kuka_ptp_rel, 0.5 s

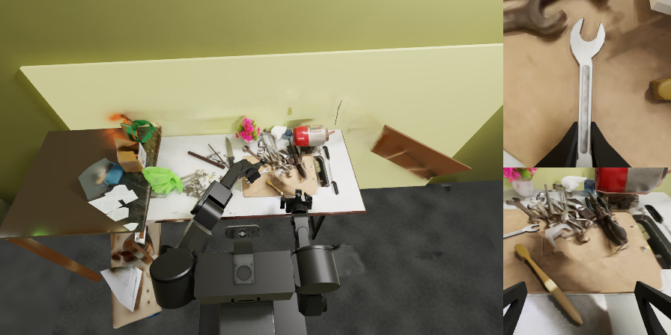R joints 3 5 -2 -105 -5 -1 32, 448 -236 82, 94 -1 -35, -1 -100 0, 100. L joints 56 8 -41 29 16 -30 -54, 605 -49 19, 28 -24 -93, -84 -54 -11, 11. Camera -195 -30 1263, 57 0 -82, -4 -100 -2

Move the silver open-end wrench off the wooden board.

L: PTP_REL {A1 -0.57, A2 -0.60, A3 0.97, A4 4.65, A5 1.27, A6 0.49, A7 -4.43}
L: GRIP(3.7)
